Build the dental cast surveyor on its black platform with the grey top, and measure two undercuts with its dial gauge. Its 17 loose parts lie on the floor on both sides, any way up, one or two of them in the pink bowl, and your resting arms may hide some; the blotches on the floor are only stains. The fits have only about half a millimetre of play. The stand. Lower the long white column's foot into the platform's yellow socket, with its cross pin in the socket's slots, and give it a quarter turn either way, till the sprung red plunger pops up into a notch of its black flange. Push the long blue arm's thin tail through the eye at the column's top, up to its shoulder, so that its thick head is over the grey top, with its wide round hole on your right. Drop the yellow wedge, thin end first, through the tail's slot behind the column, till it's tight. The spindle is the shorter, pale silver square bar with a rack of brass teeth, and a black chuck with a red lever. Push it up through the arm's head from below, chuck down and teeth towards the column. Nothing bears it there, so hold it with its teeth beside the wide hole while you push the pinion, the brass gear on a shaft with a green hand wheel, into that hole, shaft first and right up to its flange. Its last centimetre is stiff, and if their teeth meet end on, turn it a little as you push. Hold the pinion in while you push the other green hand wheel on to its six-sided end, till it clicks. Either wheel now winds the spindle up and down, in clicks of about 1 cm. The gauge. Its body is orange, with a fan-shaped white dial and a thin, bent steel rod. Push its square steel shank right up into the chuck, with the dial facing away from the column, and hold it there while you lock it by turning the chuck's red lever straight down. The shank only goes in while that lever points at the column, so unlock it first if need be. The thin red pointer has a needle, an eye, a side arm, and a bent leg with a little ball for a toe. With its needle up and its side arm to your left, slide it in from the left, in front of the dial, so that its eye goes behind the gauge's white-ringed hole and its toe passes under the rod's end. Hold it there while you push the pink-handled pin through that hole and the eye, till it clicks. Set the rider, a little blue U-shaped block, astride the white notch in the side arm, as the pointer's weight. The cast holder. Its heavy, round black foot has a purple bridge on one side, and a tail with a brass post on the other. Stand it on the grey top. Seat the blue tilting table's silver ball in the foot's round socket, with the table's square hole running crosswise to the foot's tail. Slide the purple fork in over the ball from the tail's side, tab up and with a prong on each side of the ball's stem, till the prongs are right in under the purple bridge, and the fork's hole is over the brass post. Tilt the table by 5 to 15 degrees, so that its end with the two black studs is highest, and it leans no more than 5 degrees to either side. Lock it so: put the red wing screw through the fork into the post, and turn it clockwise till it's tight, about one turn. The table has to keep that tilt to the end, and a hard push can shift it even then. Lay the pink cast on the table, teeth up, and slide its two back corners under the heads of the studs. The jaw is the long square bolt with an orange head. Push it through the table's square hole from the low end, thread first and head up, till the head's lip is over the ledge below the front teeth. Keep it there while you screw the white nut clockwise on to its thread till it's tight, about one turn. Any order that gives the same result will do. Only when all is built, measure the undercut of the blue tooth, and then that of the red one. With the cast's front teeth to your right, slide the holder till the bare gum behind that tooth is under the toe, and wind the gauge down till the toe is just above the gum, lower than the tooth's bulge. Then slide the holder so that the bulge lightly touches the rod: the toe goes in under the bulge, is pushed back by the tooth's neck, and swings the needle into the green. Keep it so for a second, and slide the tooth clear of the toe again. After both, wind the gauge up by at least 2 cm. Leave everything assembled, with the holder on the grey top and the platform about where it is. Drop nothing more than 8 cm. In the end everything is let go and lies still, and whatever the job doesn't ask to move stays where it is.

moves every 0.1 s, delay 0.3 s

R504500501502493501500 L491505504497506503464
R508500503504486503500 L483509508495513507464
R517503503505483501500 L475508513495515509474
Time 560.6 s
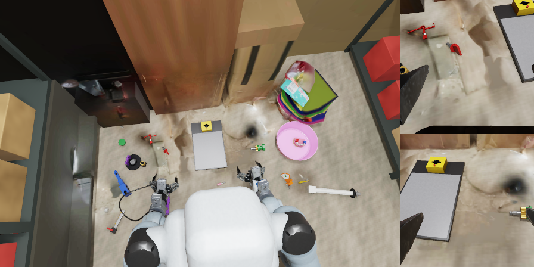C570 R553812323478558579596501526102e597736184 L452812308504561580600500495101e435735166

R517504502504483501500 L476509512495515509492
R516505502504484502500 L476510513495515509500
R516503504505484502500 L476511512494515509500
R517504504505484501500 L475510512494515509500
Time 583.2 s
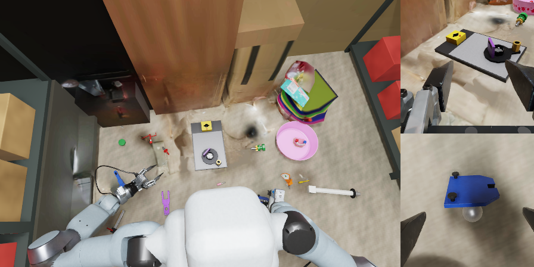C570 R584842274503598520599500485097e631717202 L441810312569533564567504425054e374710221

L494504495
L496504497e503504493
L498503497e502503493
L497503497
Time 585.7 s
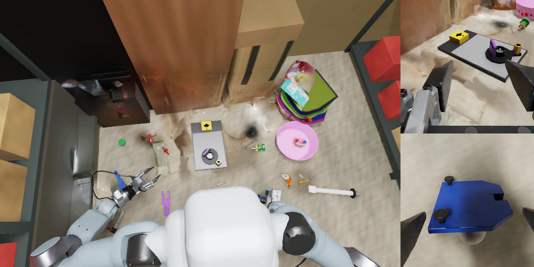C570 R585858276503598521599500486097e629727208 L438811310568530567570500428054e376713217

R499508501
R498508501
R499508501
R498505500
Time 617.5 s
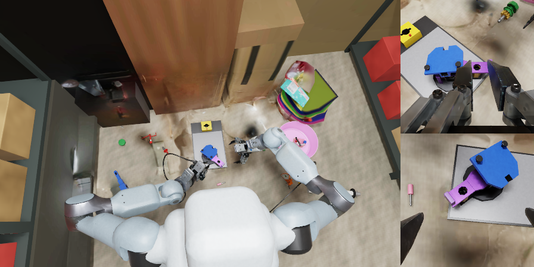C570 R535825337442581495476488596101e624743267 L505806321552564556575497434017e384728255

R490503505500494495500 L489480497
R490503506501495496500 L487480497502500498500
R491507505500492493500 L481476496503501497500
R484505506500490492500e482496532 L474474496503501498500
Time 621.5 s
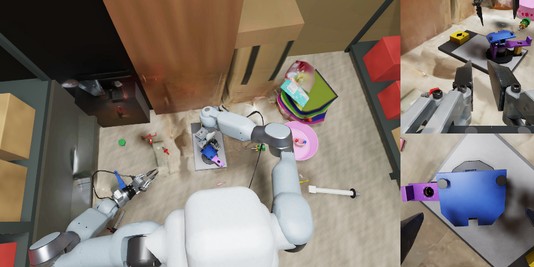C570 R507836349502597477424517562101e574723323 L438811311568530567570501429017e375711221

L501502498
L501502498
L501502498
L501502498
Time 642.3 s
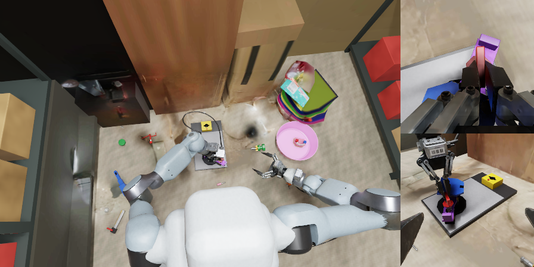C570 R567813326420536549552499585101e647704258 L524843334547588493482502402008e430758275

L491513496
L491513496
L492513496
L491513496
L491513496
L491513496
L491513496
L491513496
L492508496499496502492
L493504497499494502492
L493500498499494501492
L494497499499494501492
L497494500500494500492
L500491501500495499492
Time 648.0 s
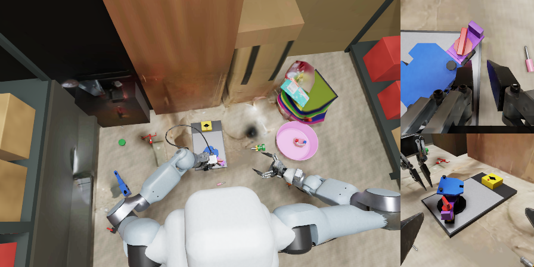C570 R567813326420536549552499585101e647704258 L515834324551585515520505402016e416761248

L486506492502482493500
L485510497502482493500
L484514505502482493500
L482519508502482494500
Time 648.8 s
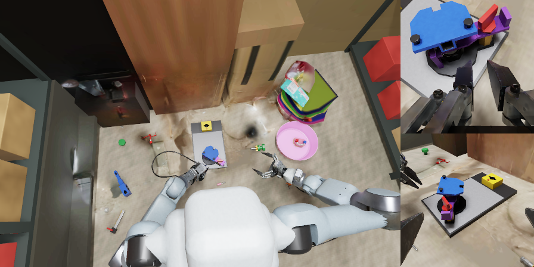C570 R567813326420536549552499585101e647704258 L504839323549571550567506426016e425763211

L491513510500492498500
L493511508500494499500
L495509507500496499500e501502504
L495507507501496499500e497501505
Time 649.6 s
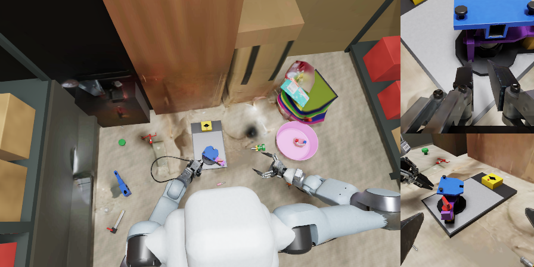C570 R567813326420536549552499585101e647704258 L498848333542566562582502443016e434766209

L497504503e496500505
L498502502e494499504
hold
hold
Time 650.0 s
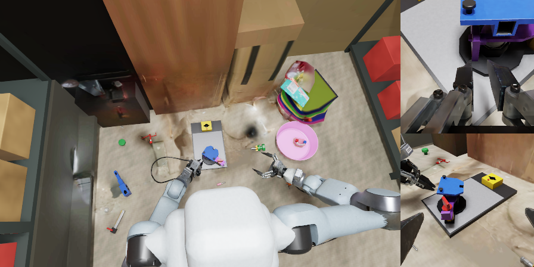C570 R567813326420536549552499585101e647704258 L497850334541565564584500446016e435766210

hold
hold
R490506502496500493460
R480512504491500487460
R473506507491500486460
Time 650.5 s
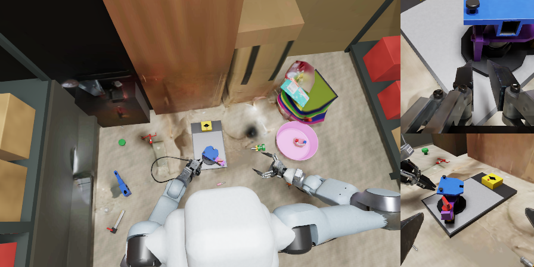C570 R567813326420536549552499585101e647703258 L496850335541565564584500446016e434766211

R472506508492500486460
R472506507492500487460
R471506507492500487471
R470507507492500486487
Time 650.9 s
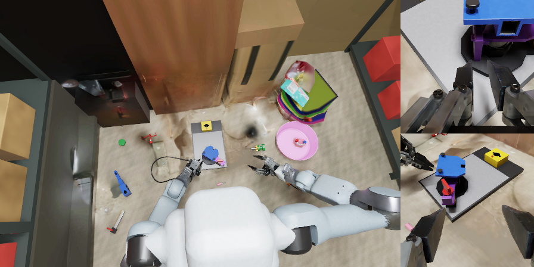C570 R560819327430556543552500585054e647702259 L496850335541565564584500446016e434766211

R470507508492500486500
R470507508491500487500
R471507509491500487500
R472507509492500486500
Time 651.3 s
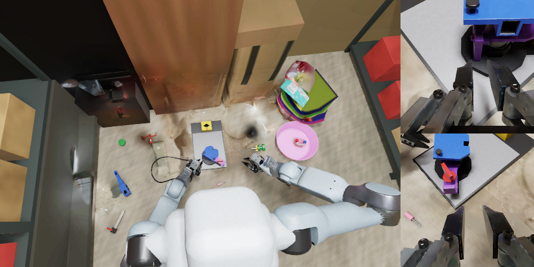C570 R551825328445576534553500585020e645707263 L496850335541565564584500446016e434766211

R472508509492500486500e473528541
R472509509492500486500
R476511509492499485500
R484512510492498483500e443461596
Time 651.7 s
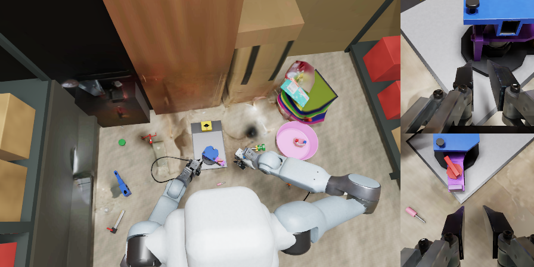C570 R540829329464590522554501584020e637718275 L496850335541565564584500446016e434766211

R490510512495498485500e444467572
R495508513497499489500
R499506508498499494500
R499505506498500495500e474487521
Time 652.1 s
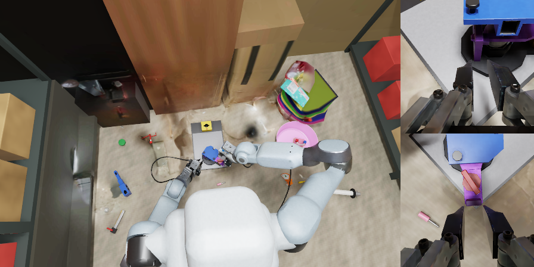C570 R528833330481598509554503584020e619713306 L496850335541565564584500446016e434766211

R497505503497501494500e470486523
R495503506499499494500
R497504506499500495500
R497505503498500495500e473489515
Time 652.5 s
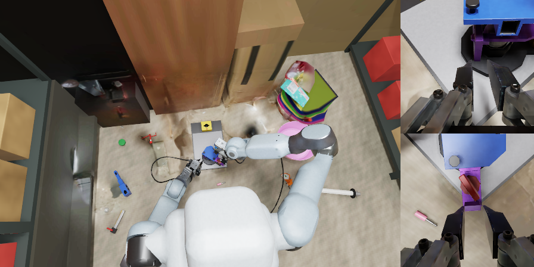C570 R526836332490599504555502584020e605707318 L496850335541565564584500446016e434766211

R496504505498500495500e470486516
R497503507498500496500
R500502505
R502501503500479499500e476477512
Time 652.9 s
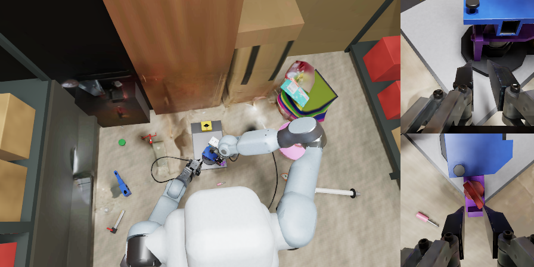C570 R523837332497600501554501584020e595704324 L496850335541565564584500446016e434766211

R502500501500458499500e464464516
R506498504501451498500
R508500503501452498500
R507500502501452498500
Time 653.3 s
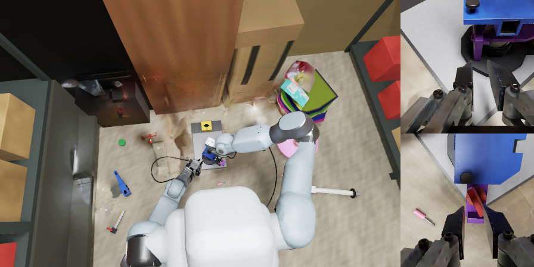C570 R521838333498600499535501594020e585698329 L496850335541565564584500446016e434766211

R506500502500451498500
R506499503500451498500
R507499505501452499500e487491500
R506499504501452499500e498497500
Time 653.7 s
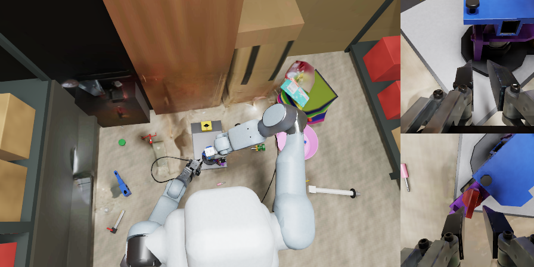C570 R521838333499600499454500589020e569686333 L496850335541565564584500446016e434766211

R503500500500454500500
R501500499500452499500
R504500502500451499500e493497500
R504500503500451499500e504501500
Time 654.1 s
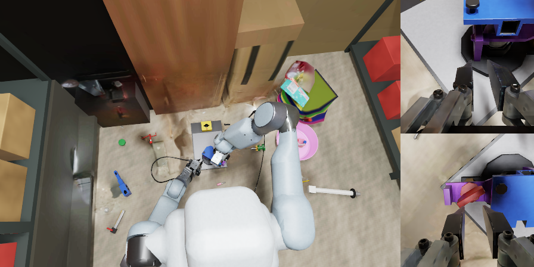C570 R522838334499600500406499535020e561681333 L496850335541565564584500446016e434766211

R502500502500454500500
R499500499500453500500
R503499501500452499500e499499500
R505500501500452499500e509502501
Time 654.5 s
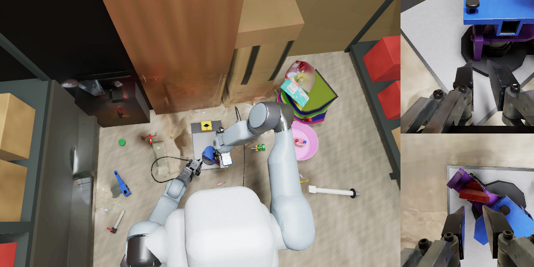C570 R522838335500600500404500471020e557680333 L496850335541565564584500446016e434766211

R500501499500454501500
R499500498500452500500
R503499500500451499500e499499500
R504499502500473499500e506501501
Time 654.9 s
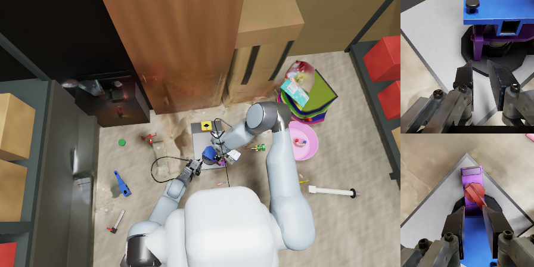C570 R522838335500600501448501414020e555679332 L496850335541565564584500446016e434766211

R501500500500496500500
hold
hold
hold
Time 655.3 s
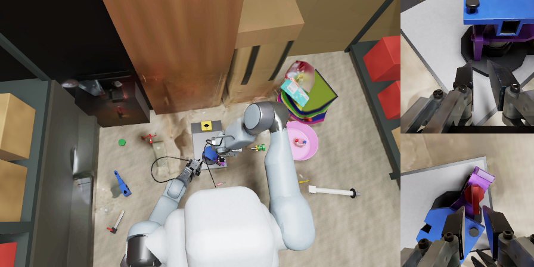C570 R522838335500600501497501400020e553678332 L496850335541565564584500446016e434766211

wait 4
R500509500499499500500 L504506506501499500505
R500516500 L508512511501499500505
R501516501e515523502 L509512510
R501514501e521523502 L506510509
R498512500 L505508508e497502514
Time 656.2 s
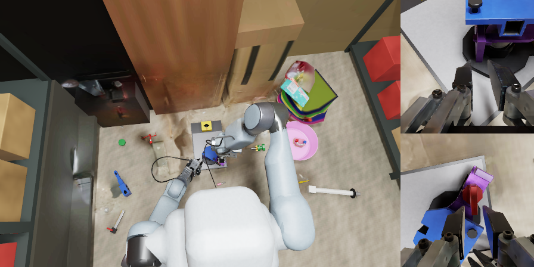C570 R522840335500600500497500400020e553680332 L497851336540565565585501447019e435767212

R496509500500500500500 L505506507e494501514
R499505502e517515500 L503504504
R499505502e522517500 L503504503
R498507500 L503505504
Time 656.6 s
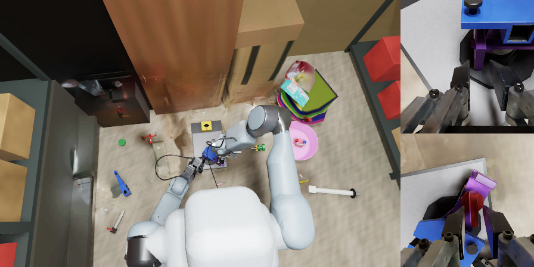C570 R522846335500600500497500400020e559688333 L500855340540565565585501447021e436769218

R496507499 L504505505
R498507501 L504504506e496501511
R498505501e511512498 L503503504e493500510
R499502501e511509499 L502501502
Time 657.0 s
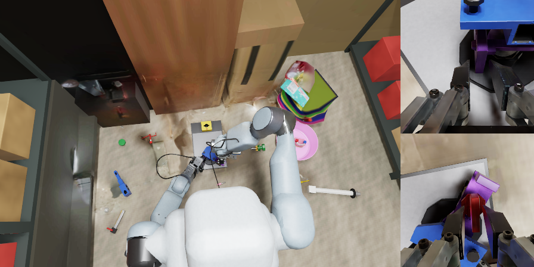C570 R522848335501600500498500400020e564693333 L501857341540565565585501447021e436769220

hold
hold
hold
hold
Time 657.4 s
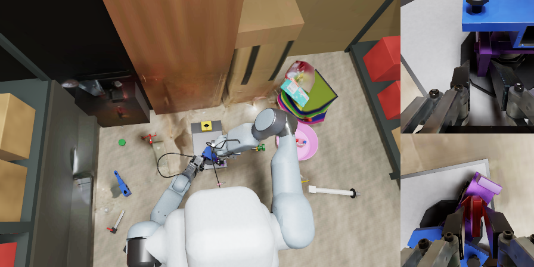C570 R522849335501600500498500400020e566696332 L501858343540565565585501447021e435769223

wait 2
R499500500500500500481 L501500500500500499479
R499500500500500500481 L501500500500500499479
R499500500500500500489 L499501500500500500488
R499500500500500500493 L499501500500500500491
R499500500500500500493 L499501500500500500491
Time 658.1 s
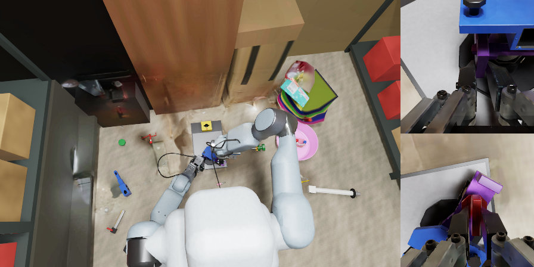C570 R522849335501600500498500400010e566696332 L502858343540565565585500447011e435769223

R500500500500500500493 L499501500500500500491
hold
hold
hold
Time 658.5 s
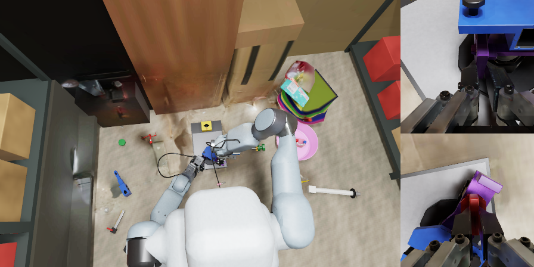C570 R522849335501600500498500400008e566696332 L502858343541564565585500447009e435769223

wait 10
R500500500500506500493
R500500500500513500493
R499501500500516500493
R499501499500516500493
R499501499500515500493
R499500500500515500493
R499500500500509500493
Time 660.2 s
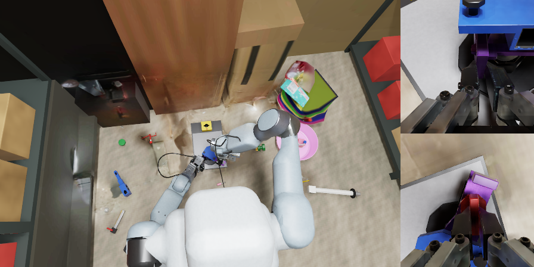C570 R522849335501600500480500402008e569698332 L502858343541564565585500447009e435769223

hold
hold
hold
Re488492502
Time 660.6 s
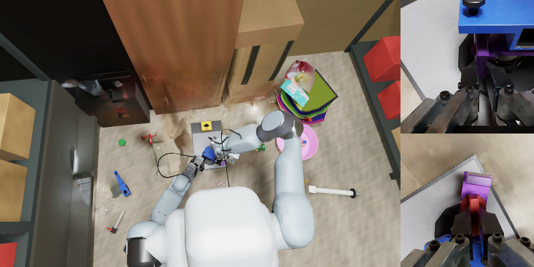C570 R522849335501600500464500407008e572700331 L502858343541564565585500447009e435769223

Re476484505
Re468481505
Re467482503
Re466484501
Re465485499
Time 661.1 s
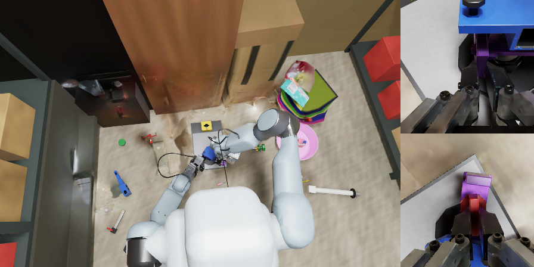C570 R522849335501600500463500407008e567696332 L502858343541564565585500447009e435769223

Re469488498
hold
hold
hold
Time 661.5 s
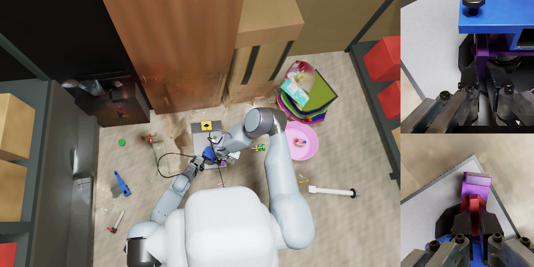C570 R522849335501600500463500407008e555690332 L502858343541564565585500447009e435769223

hold
R500500500500508500493
R500501500500516500493
R500501500500518500493e532514501
R500501500500518500493e537517501
